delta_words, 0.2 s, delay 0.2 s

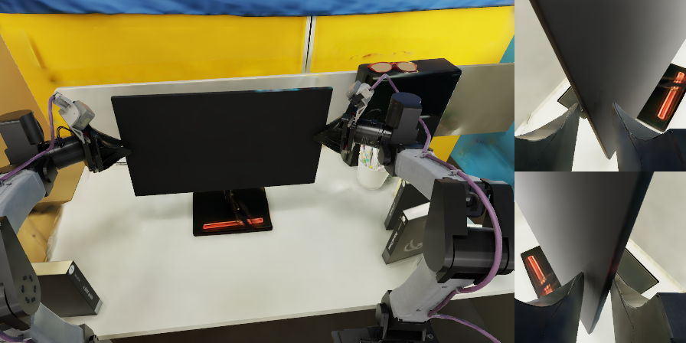R 156 487 652, -88 5 47, 47 -4 88, 25. L -318 482 597, 73 11 67, 66 13 -74, 31. Camera 772, 0 69 73, 100 0 0

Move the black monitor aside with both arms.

R left 6 down 1 near 9 tipaway 1 ccw 2 close 25 L right 5 up 2 away 5 tipaway 0 open 13
